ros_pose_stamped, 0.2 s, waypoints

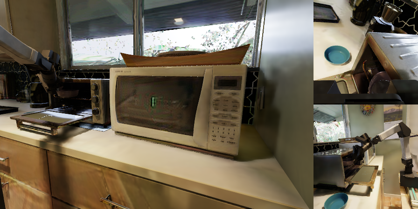R 407 292 180, 43 81 -41, 89 -30 34, 29. Camera -43 -606 260, 86 49 -17, 50 -87 1
pose: {position: {x: 0.4072, y: 0.2920, z: 0.1804}, orientation: {x: -0.622, y: -0.562, z: -0.512, w: 0.186}}
gripper: {position: 0.0293}

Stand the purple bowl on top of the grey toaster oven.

pose: {position: {x: 0.4218, y: 0.3003, z: 0.1781}, orientation: {x: -0.623, y: -0.558, z: -0.516, w: 0.183}}
gripper: {position: 0.0286}
